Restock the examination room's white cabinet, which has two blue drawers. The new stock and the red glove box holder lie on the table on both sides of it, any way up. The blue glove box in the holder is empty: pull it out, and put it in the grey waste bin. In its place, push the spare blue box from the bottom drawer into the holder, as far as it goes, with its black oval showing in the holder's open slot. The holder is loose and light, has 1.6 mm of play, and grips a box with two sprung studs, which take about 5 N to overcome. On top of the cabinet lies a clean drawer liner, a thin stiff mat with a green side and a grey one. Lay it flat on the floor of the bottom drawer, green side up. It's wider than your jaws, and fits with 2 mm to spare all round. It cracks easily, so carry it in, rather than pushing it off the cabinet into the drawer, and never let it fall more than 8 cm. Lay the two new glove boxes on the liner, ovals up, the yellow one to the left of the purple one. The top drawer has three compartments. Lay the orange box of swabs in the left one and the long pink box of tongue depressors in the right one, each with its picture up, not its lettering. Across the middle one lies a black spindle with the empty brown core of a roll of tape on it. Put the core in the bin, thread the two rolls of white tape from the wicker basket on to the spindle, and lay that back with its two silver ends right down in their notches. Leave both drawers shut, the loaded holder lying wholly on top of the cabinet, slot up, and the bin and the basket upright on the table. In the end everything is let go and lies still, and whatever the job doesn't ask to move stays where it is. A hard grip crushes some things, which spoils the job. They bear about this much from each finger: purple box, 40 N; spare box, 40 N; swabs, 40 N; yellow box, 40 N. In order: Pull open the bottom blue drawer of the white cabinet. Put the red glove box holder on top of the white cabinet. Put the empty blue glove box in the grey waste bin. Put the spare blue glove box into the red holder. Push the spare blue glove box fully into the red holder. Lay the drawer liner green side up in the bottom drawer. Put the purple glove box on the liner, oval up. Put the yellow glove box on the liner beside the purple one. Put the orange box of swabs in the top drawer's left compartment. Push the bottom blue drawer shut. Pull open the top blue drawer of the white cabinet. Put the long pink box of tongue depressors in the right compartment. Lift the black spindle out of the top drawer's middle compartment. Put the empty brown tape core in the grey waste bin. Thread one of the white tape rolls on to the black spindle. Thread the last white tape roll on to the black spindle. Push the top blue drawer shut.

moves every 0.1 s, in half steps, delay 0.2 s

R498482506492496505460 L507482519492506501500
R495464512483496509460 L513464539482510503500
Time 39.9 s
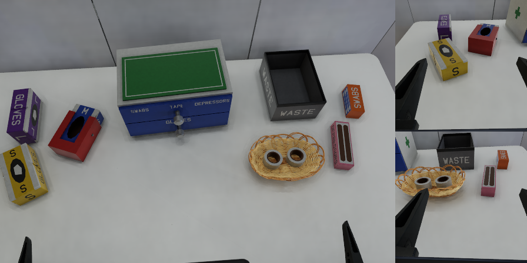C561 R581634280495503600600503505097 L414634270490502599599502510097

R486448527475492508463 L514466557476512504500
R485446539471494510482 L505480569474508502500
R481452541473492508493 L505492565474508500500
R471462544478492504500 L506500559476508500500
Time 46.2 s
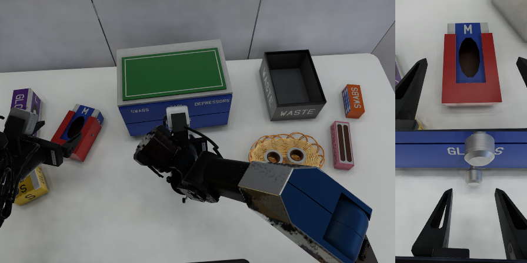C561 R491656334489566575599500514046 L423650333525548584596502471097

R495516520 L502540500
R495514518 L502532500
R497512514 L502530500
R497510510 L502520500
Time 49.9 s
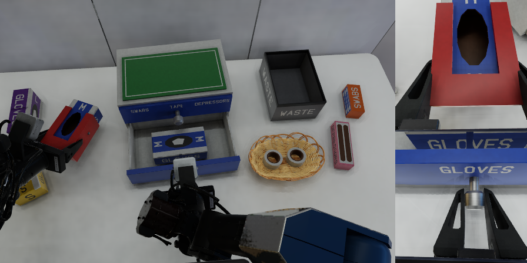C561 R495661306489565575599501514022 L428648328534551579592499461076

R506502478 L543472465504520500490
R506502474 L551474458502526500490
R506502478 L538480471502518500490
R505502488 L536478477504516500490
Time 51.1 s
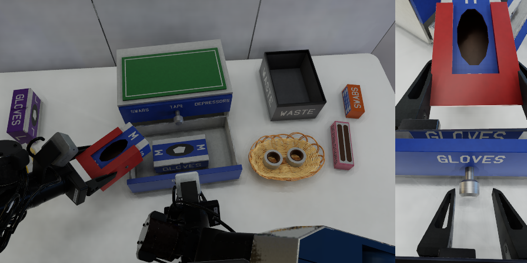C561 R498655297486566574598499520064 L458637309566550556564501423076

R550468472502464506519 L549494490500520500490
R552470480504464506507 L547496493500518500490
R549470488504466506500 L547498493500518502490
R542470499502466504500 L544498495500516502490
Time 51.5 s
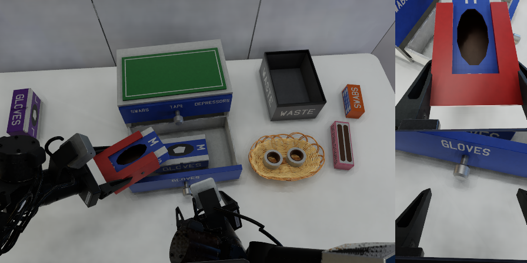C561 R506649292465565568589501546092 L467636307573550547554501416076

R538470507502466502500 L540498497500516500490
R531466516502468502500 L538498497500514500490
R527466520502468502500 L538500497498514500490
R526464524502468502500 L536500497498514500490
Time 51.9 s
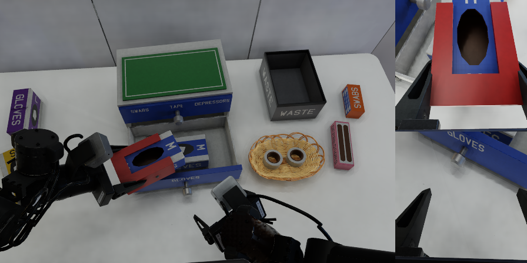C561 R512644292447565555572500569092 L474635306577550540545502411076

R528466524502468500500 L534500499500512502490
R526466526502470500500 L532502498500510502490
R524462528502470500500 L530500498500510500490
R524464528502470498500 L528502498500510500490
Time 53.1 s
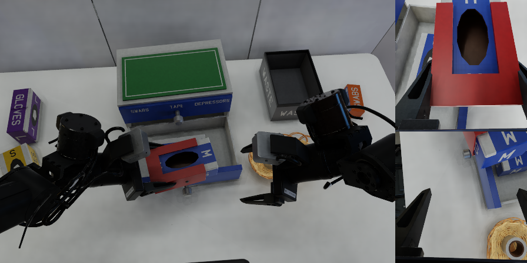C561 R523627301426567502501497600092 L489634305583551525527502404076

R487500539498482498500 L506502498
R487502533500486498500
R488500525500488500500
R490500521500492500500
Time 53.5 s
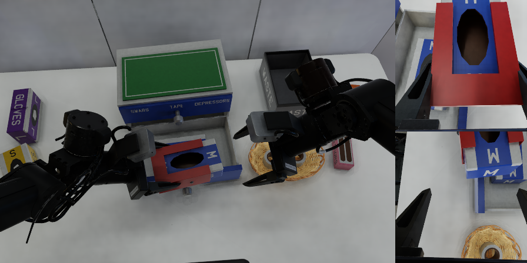C561 R521626307428568490484498599092 L490634305583551523525502403076

R493502518500494500500
R493502518502492500500
R493502518502492500500
R493502518500494500500
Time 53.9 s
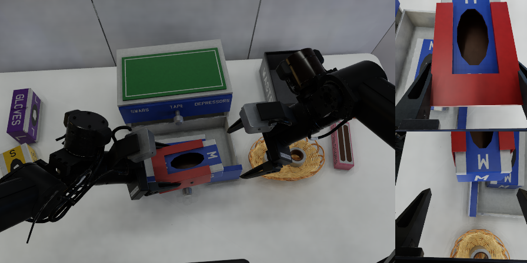C561 R519626310429568485478498598092 L491634305583551523525502403076

R495502512
R497500508
R500500504
hold
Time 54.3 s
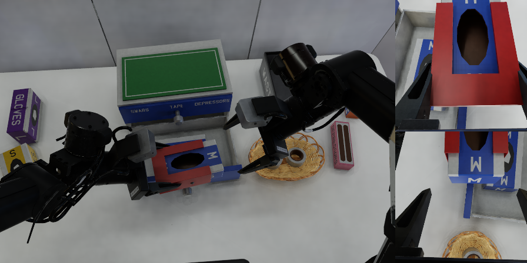C561 R518626312429568483476499597092 L491634305583551522525502403076

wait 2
R482518501500498498500
R464536497
R459544491
R463542489498498496500
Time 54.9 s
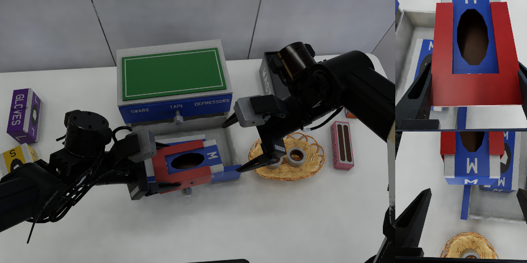C561 R515629313429568484476498597092 L491634305583551522525502403076

R471534490
R475528492
R488516495500500498464
R496508498500500498464
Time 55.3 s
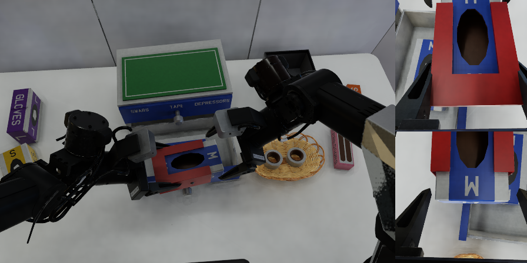C561 R509635311430569483475499597092 L491634305583551522525502403076

R500502498500500498478
R500502500502500498489
R500502500502500498489
R500500500502500498489
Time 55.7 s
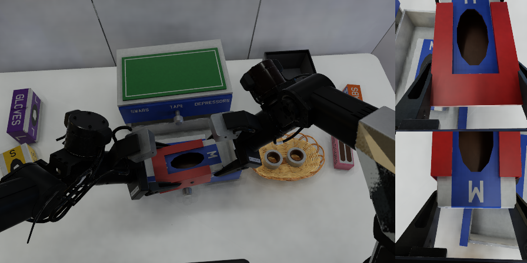C561 R508636311430569482475499597068 L491634305583551523525502403076

hold
hold
R520500505 L480500495
R539500511 L461500489
R553500516 L445498488
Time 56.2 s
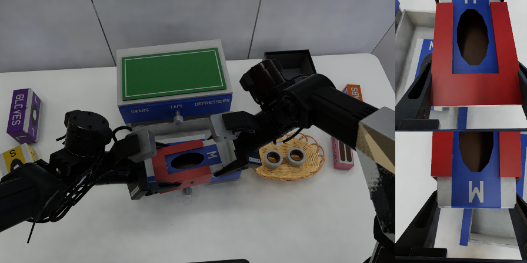C561 R509636310430569482473498596068 L490634305584550522524503403076

R569504521498506496490 L433504487
R565502519496510498490 L434496495500492502490
R559500516496512500490 L438488503500488500490
R550500506496518500490 L440472522504482498490
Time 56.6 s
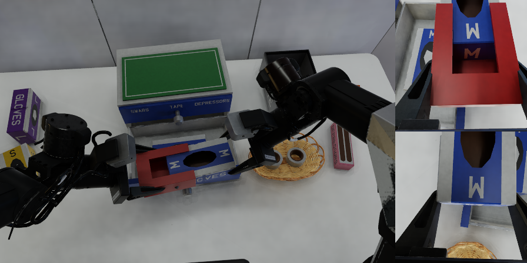C561 R518636313430570482474499597068 L480634303584550522524502403076

R540500497496524500490 L441462538506474498490
R533496490498522502490 L445460544508472499490
R533494492498522502490 L445460544506472498490
R536496497496526502490 L443460544506472498490
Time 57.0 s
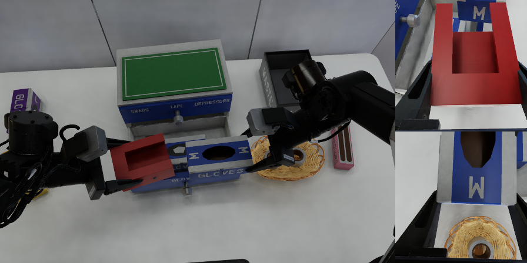C561 R526637313429570490487501599068 L470628308581548534536504407076

R536496497496526502490 L442460546506470498490
R540494503498530502490 L447464540504474498490
R543492511498536500490 L453470535504478498490
R544490525498540498490 L470484522502486500490
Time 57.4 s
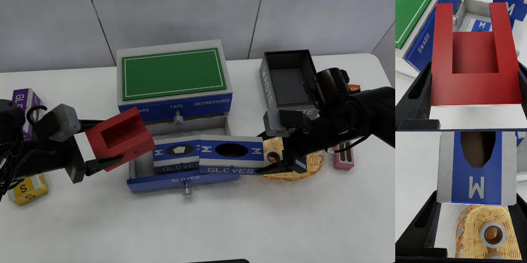C561 R533637313429570502507505600068 L460620315575545548551507414076

R541488535498538498490 L485496511502492500490
R539488541500538498490 L492500505
R539488543500538498490 L494502504
R537486543500536496490 L494502502
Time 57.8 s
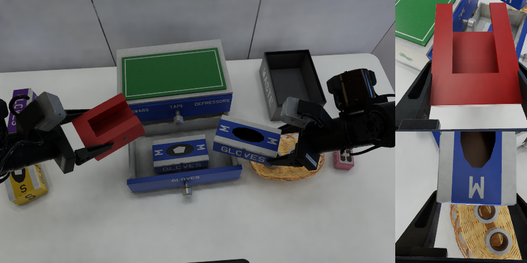C561 R542636320434572520535506593068 L457618318573543553555508417076

R537486545498538496490 L494502502
R537484547500538498490 L496502502
R537486547500536496490 L496502502
R537486545500536496490
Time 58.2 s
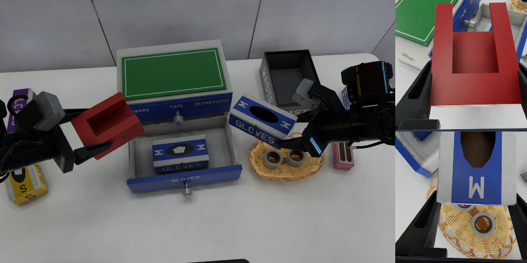C561 R549635329445575535560506580068 L457618318572543554556508418076

R537486547500536498490
R537488547498536496490
R537490547498538496490
R532492551498536496490
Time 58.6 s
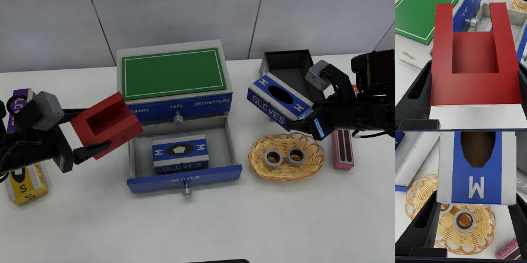C561 R558633339462578549582504558068 L457618318572543554557508418076

R530494554498536496490
R523500564498536498490
R515506565498534498490
R505508542498520498490
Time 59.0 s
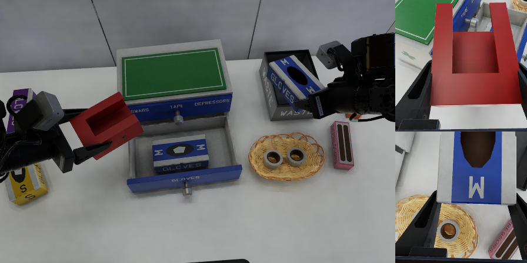C561 R564632349477580556593502536068 L457618318572544554557508418076

R497508536498512500490
R499506536498514500490
R499506540498514500490
R498510532498512500490
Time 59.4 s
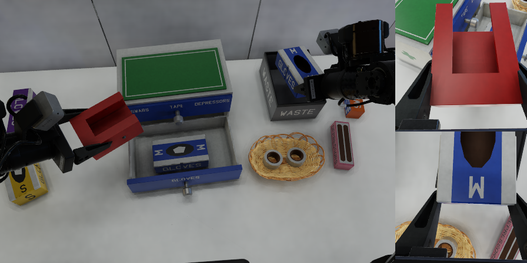C561 R565633358487580558598500522068 L457618318572544554557508418076

R498506526498510500490
R497502514
R497500512500502502490
R499500512500504502490
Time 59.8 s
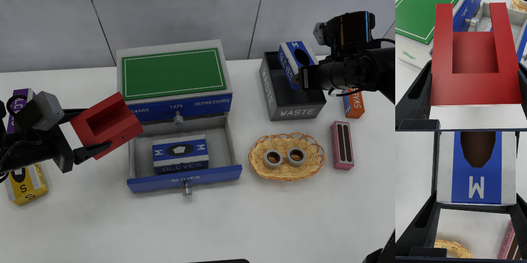C561 R565635363492582557599500514068 L456618318572544554557508418076

R501500516500506500490
R499504516500506500490
R497504516500506500490
R499502510
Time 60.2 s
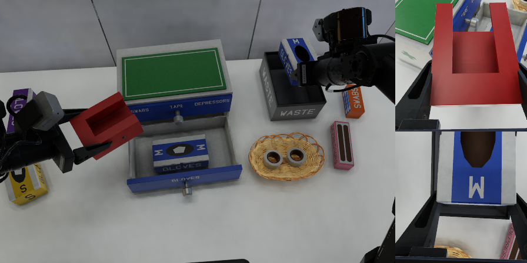C561 R566636365494582558600500510068 L456618318572544554557508418076

R500500506
hold
hold
hold
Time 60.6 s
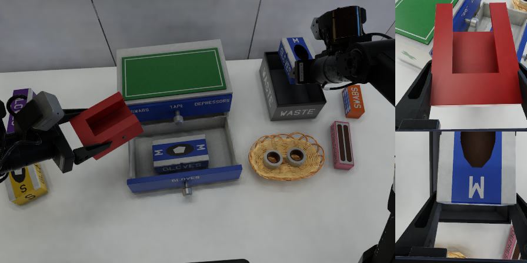C561 R565636366495582558600499509068 L456618318572544554557508418076

hold
R498522500
R498544498
R501568492
R501576492
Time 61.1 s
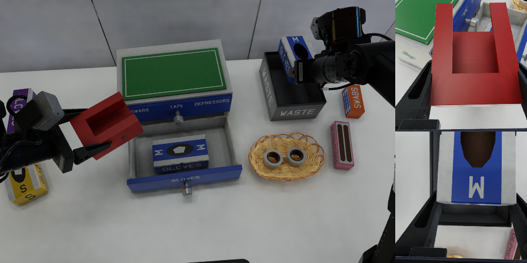C561 R565639367495581558600500509068 L456618318572544554557508418076

R499568492
R499560492
R498546496
R498538496
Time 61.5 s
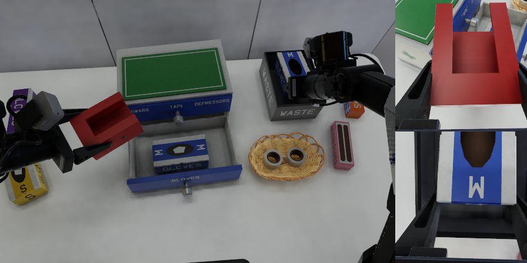C561 R565653366495581558600500509068 L456618318572544554557508418076

R498522498498500502514
R498508498498500502509
R500502498498500500505
hold
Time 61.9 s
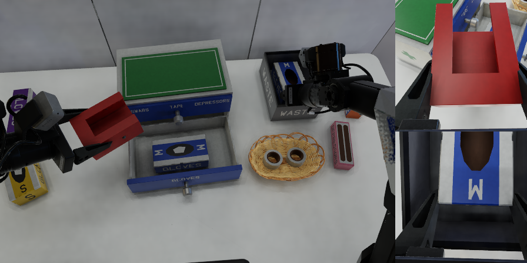C561 R565657366495582557600500509077 L456618318572544554557508418076

hold
hold
R500482498
R500462498
R498428502
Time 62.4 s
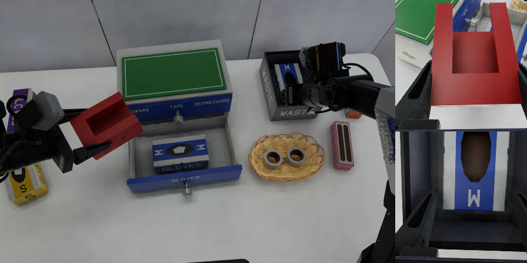C561 R565656365495583556600500509077 L456618318572544554557508418076

R498402502
R477410488508482503506
R456434473508468503506
R447470458504462502500
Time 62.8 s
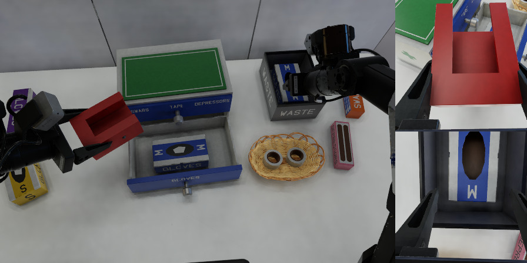C561 R564642365492582557599500514079 L456618318572544554557508418076

R445492456502460502500
R447502456502462500500
R445500456502462500500
R443498456502460502500
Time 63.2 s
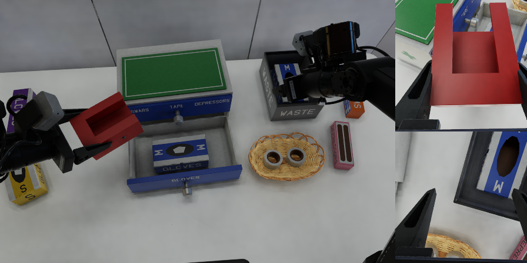C561 R553639357476581554591500540082 L456618318572544554557508418076

R445498456504462502500
R447500456504462502500
R445500454502460502500
R445500456502460500500
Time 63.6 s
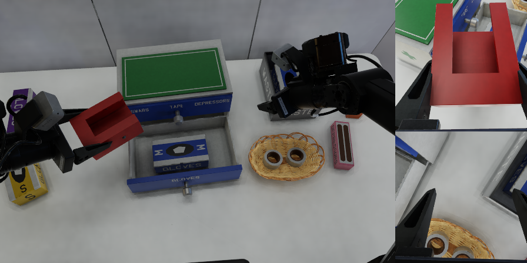C561 R542639348460579546576500565082 L456618318572544554557508418076

R445500456502462500500
R445500454502462502500
R445500454502460502500
R447502456502460502500
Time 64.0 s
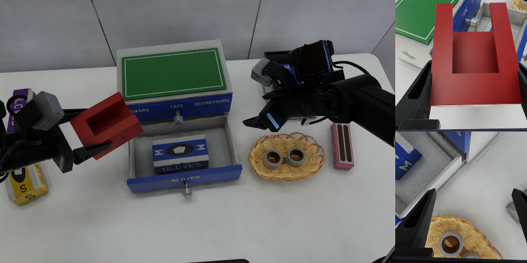C561 R529639339447578533552499585082 L456618318572544554557508418076

R447504460502460502500
R448506468500462502500
R450510472500462502500
R451512480500462502500
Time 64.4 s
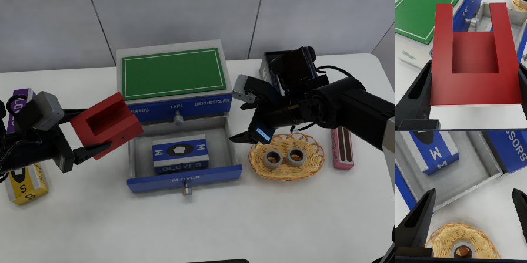C561 R519639331438577518526498597082 L456618318572544554557508418076

R457514485498466502500
R470510494498476502500
R476508494498482502500
R478506496498482504500
